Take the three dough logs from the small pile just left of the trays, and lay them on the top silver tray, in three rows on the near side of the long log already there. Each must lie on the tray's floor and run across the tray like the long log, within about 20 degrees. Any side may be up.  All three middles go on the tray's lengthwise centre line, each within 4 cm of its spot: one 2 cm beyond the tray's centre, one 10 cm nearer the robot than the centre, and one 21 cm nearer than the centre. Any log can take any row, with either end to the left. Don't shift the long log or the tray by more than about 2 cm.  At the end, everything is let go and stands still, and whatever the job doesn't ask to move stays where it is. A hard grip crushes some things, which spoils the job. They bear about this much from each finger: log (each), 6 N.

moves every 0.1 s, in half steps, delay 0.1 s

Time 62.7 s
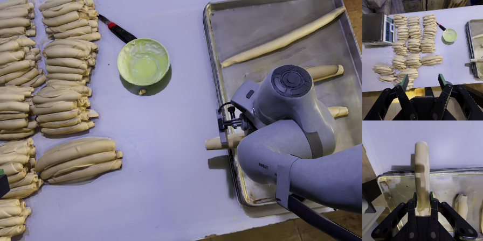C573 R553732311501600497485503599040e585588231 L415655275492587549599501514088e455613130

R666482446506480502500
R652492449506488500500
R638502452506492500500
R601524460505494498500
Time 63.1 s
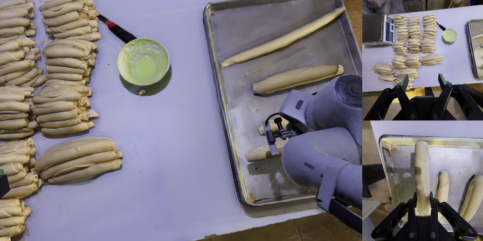C573 R578732306499600497477503597040e592587223 L415655275492587549599501514088e455613130

R571544465505496498500
R538552474505496498500
R518558481503494499500
R509554486501494498500
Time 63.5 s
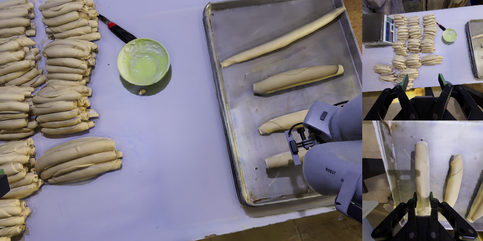C573 R589737302499600499477500597040e594587224 L415655275492587549599501514088e455613130

R506546490
R505536493
R503526493
R501516496
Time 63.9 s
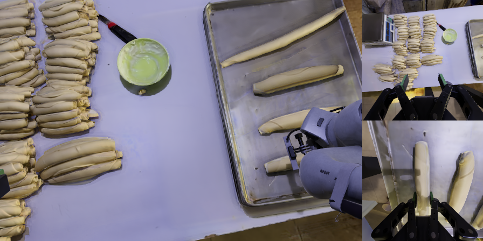C573 R590743301500600499476501597040e593588231 L415655275492587549599501514088e455613130

R501510496
R499506497
R499504497
R499504497
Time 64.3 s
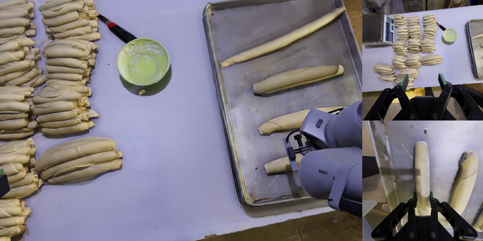C573 R590744301500600499476501597040e592588233 L415655275492587549599501514088e455613130

R500504496
R500504496
R500504496
R498502495
R498500495
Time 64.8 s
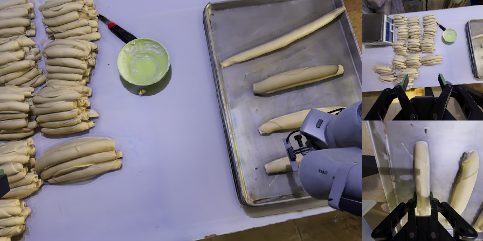C573 R590745301500600499475501597040e592588233 L415655275492587549599501514088e455613130

R498500495
R500500496
hold
hold
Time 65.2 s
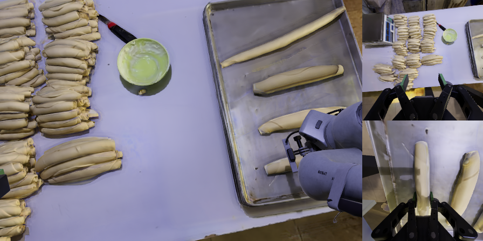C573 R590745301500600499474501597040e592588233 L415655275492587549599501514088e455613130

hold
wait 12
R500496500500500500508
R500494500500500500508
R500490500500500500508
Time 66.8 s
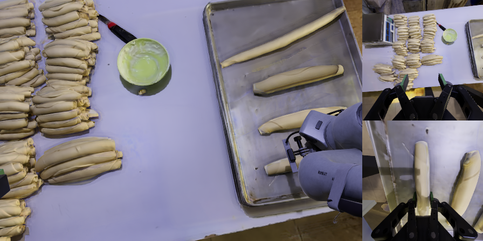C573 R590745301500600499475501597044e592588233 L415655275492587549599501514088e455613130

R500488500
R501476498
R500464496
R501440492
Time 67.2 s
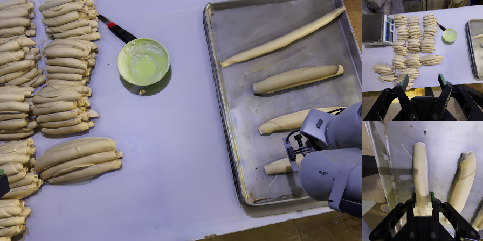C573 R590744302500600501475499597048e593588232 L415655275492587549599501514088e455613130

R503418493
R503384493498500499540
R507356494499500497540
R509354493500500496539
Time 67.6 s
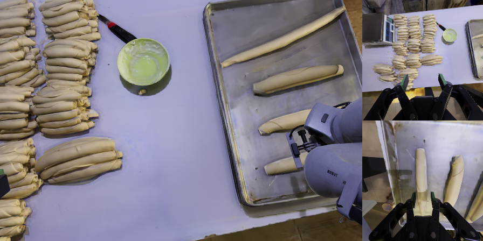C573 R588733302498600499475500597055e595587219 L415655275492587549599501514088e455613130

R513362494500500494526
R516392493500502494513
R517418494499502491500
R519444495497502490500
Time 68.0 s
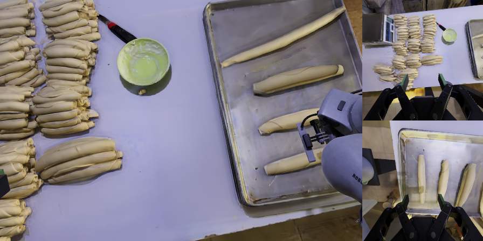C573 R587713301496600501474498597087e598588199 L415655275492587549599501514088e455613130

R520462497495502490500
R520478499495502490500
R520486499495502490500
R520492499496502488500
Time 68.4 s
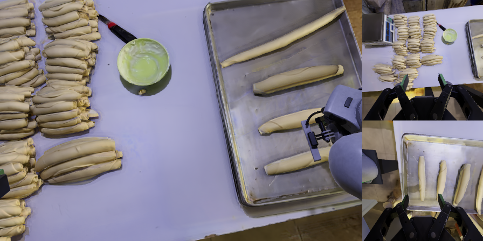C573 R587708301495600501474498596087e599589194 L415655275492587549599501514088e455613130

R520492499496502488500
R519492501496502488500
R519492501495504490500
R516492502497504490500
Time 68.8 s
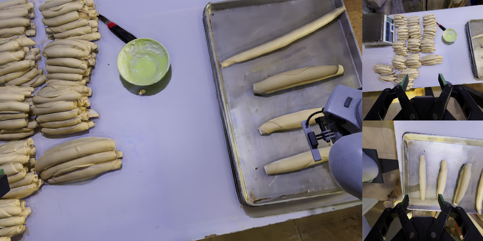C573 R588708301497600500474499596087e599589194 L415655275492587549599501514088e455613130

R512496502498502495500
R508500501
R504502500
R502504501
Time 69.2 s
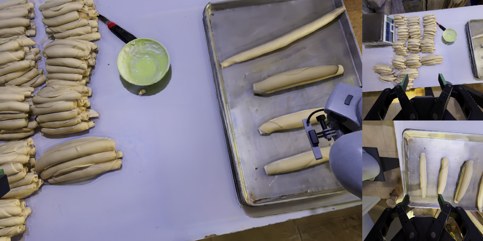C573 R590707301500600499475501597087e598589194 L415655275492587549599501514088e455613130

hold
hold
hold
hold
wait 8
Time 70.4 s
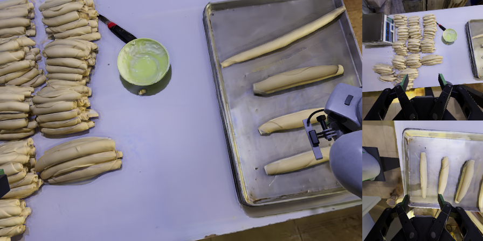C573 R590707301500600499475501597087e598589194 L415655275492587549599501514088e455613130

hold
R499498504
R499498504
hold
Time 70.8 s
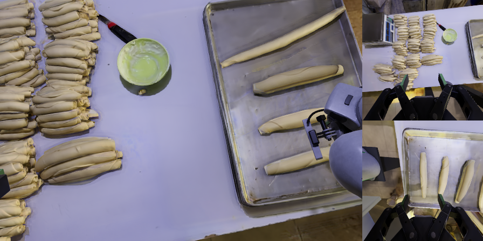C573 R590707301500600499475501597087e598589194 L415655275492587549599501514088e455613130

hold
hold
hold
hold
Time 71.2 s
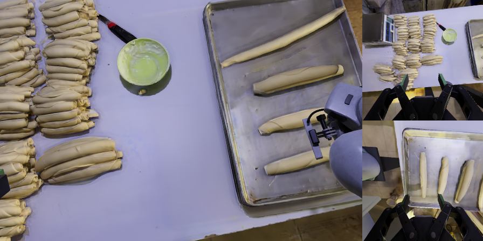C573 R590707301500600499475501597087e598589194 L415655275492587549599501514088e455613130

hold
hold
hold
hold
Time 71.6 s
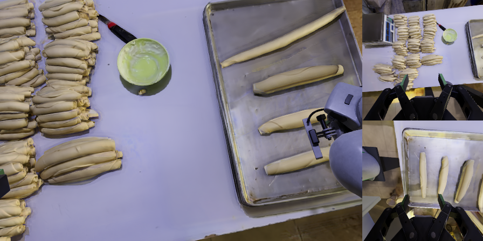C573 R590707301500600499475501597087e598589194 L415655275492587549599501514088e455613130

done
